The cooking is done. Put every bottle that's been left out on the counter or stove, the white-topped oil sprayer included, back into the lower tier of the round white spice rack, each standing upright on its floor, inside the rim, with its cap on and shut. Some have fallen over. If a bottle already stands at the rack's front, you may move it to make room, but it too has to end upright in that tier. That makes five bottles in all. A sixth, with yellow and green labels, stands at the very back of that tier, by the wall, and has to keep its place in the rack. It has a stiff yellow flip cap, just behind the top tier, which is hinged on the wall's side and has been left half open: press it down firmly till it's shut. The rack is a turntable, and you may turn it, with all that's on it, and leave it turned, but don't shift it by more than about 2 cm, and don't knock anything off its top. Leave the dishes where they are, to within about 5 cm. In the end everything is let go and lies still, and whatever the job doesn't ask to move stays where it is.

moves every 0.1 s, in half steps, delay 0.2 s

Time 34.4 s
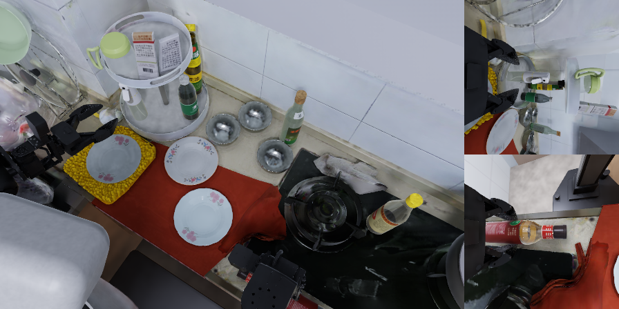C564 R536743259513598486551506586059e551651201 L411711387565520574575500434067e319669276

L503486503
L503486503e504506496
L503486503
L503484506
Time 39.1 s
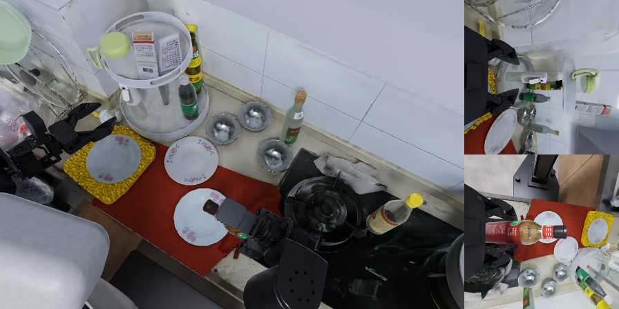C564 R511708300477591533549482585059e550653203 L411709388565519574575501434067e319669275

R479486541513500510490
R479486541513502510490
R468482556520502514490
R460480561523502517490
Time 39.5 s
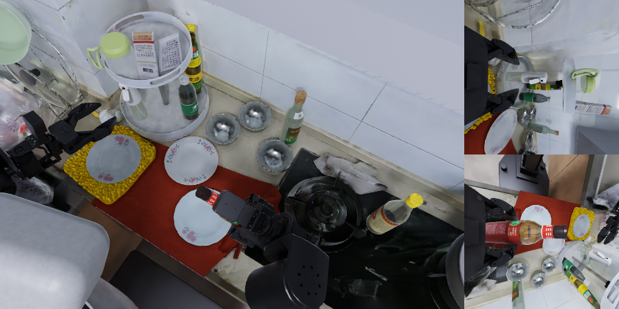C564 R506706309470585542550477583059e548658204 L411709388565519574575501434067e319669275

R461482560521504518490
R460482561521504518490
R458482557521504518490
R457484556521506518490e461556512
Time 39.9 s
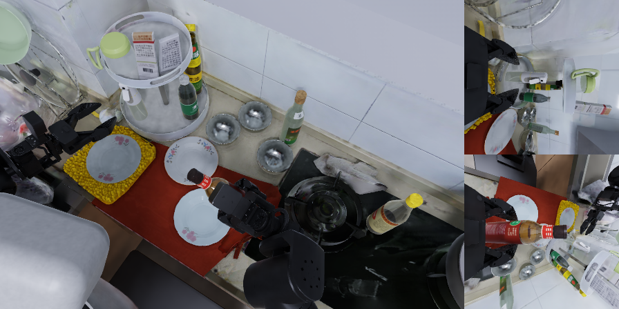C564 R498703320461574555555471578059e544666207 L411709388565519574575501434067e319669275

R456484557523508519490
R458486551519506518490
R458488549519508518490
R455486554522510521490
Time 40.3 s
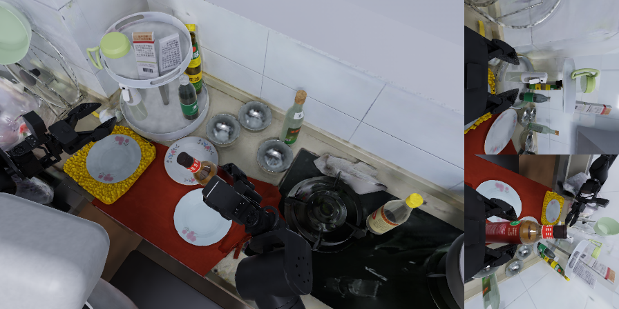C564 R489700331455560566562467572059e537677209 L411709388565519574575501434067e319669275

R455492543517508520490
R455494543517510520490
R448492547520512520490
R454494536516510518490
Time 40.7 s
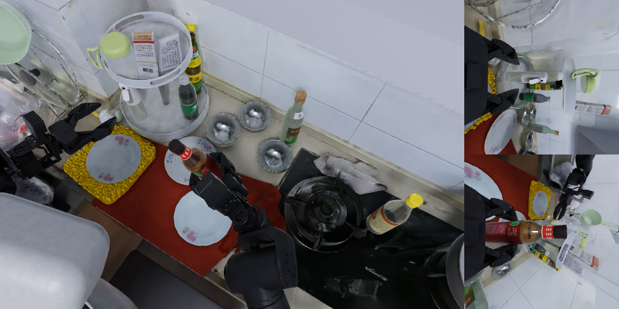C564 R481698341453544576570467563059e528685210 L411709388565519574575501434067e319669275

R452496535514512520490e435540504
R447494543519514524490
R451496530514510520490
R454500530513512518490
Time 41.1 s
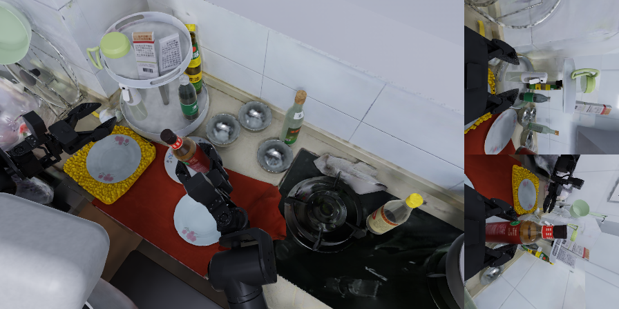C564 R471697349455528585580470552059e516693211 L411709388565519574575501434067e319669275

R450492540517516522490
R449496529513508518490
R454500528512510517490
R459492533516514518490
